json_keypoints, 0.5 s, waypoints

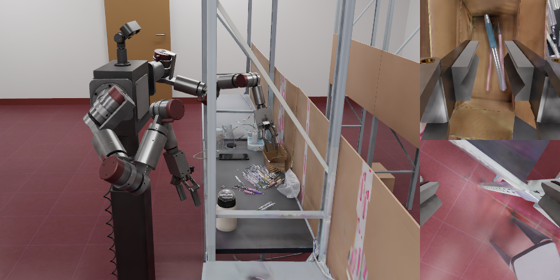R 313 -471 136, 30 -1 -95, 63 -75 21, 82. L 611 184 105, 27 -30 -92, -96 -20 -21, 23. Camera 519 -1775 855, -10 93 -34, 99 11 0
{"right": {"points": [277.2, -469.1, 250.7, 280.9, -432.6, 125.6, 345.3, -509.0, 146.9]}, "left": {"points": [578.6, 220.0, 215.1, 590.0, 179.6, 100.6, 631.3, 188.1, 109.9]}}

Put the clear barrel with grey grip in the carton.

{"right": {"points": [277.1, -469.4, 250.6, 280.7, -432.8, 125.5, 345.3, -509.0, 146.8]}, "left": {"points": [549.4, 155.3, 255.2, 573.4, 113.8, 143.0, 614.0, 120.6, 157.7]}}
